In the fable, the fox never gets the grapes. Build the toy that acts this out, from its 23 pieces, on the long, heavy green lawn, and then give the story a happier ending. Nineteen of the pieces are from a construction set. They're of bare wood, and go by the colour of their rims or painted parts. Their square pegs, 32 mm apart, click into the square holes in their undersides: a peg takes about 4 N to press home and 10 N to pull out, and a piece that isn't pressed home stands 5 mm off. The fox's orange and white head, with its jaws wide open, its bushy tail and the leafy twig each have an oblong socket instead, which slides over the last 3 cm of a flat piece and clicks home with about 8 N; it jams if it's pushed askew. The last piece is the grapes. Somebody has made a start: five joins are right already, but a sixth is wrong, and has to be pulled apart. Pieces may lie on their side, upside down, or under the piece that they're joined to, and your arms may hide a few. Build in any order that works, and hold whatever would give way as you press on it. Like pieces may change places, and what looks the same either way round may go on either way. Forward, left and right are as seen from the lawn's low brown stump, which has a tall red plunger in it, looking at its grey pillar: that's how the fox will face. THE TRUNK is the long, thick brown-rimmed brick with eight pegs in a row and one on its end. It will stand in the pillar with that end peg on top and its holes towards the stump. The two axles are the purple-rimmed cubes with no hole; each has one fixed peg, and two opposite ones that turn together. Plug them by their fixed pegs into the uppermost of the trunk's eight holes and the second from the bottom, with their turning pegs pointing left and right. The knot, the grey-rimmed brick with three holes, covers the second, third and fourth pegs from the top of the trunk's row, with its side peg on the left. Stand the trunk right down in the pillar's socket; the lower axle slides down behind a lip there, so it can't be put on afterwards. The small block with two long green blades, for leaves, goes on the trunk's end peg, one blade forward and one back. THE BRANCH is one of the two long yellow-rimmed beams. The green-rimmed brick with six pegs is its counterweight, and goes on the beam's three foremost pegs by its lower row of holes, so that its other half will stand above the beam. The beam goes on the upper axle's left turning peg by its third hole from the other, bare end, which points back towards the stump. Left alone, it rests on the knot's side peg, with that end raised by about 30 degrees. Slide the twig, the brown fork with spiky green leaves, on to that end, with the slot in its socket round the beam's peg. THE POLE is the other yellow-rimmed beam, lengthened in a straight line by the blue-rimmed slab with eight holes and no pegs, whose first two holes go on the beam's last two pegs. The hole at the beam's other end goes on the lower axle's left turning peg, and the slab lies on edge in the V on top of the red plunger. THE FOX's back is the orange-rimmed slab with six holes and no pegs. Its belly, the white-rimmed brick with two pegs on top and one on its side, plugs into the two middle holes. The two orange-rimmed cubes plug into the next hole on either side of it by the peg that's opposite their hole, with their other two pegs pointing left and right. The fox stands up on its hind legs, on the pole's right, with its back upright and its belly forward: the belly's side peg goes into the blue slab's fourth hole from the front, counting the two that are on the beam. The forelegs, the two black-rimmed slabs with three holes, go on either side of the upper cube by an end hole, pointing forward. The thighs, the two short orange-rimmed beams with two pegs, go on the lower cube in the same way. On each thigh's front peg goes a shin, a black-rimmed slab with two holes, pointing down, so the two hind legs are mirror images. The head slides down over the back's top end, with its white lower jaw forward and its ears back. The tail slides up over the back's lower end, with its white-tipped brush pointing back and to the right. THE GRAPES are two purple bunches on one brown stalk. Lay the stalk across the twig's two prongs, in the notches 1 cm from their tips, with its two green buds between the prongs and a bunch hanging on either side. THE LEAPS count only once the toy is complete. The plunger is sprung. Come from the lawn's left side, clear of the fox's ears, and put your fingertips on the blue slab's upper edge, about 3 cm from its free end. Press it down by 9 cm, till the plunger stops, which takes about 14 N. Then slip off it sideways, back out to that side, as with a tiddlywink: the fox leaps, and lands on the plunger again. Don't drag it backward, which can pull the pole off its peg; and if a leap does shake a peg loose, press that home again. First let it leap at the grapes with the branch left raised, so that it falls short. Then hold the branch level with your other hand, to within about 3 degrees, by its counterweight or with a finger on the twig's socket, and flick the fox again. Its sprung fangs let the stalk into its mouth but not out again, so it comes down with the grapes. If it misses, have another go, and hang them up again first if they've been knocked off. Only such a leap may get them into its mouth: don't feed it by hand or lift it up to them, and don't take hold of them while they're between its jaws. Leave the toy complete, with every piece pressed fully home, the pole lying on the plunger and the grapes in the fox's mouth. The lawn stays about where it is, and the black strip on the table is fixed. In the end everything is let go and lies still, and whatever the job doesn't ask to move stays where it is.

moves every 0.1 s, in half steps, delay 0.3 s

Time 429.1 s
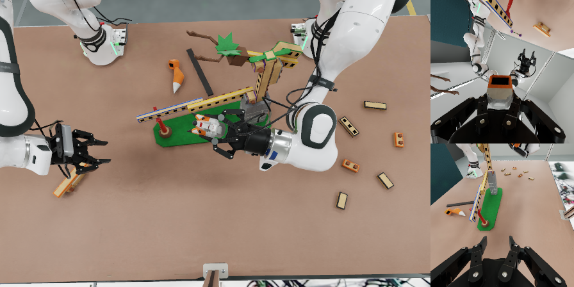C570 R410700317561576521529504404058e365611416 L489659323403487522474536410053e602626410

R439554462484470511500
R453546465487476508500
R452548464487474508500
R447552463486472509500
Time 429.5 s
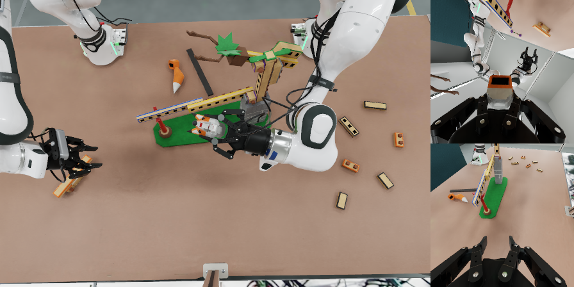C570 R400706315554581523539500408058e364614412 L489659323403487522474536410053e602626409

R439556462483470512500
R453548463486476509500
R453550460486476509500
R447554458484474511500
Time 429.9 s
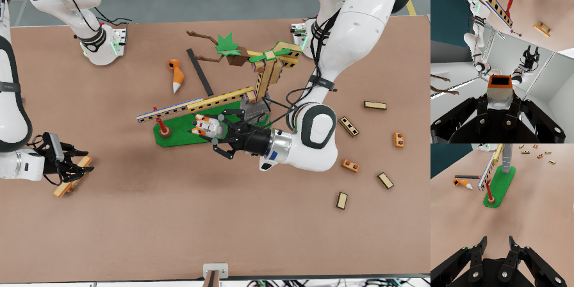C570 R390712313546585524549499413058e363616409 L489659323403487522474536410053e602626409

R437560453482472514500
R452552457483476510500
R451554456483476510500
R445556457484474511500
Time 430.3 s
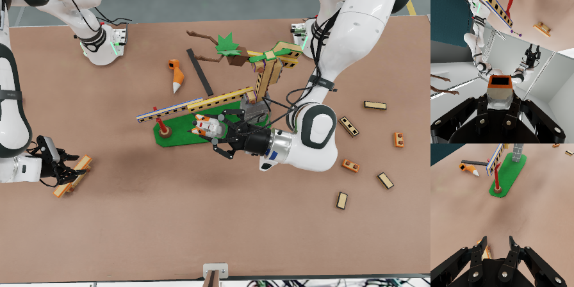C570 R380718311538589525558498418058e363619407 L489659323403487522474536410053e602626409

R436560455483470512500
R453552460486474509500
R451554459484474511500
R445556457483472512500
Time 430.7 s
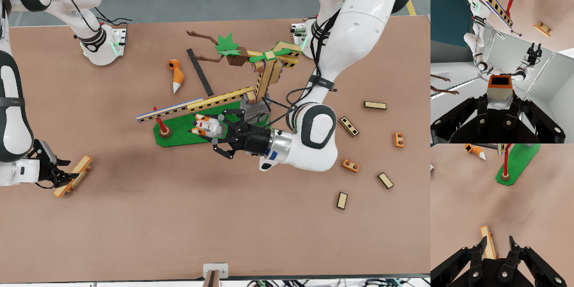C570 R370724309529593523566498425058e362621405 L489659323403487522474536410053e602626409

R439560455483472512500
R454552461486476509500e482522481
R462554467487478508500e479522482
R474552471486480505500
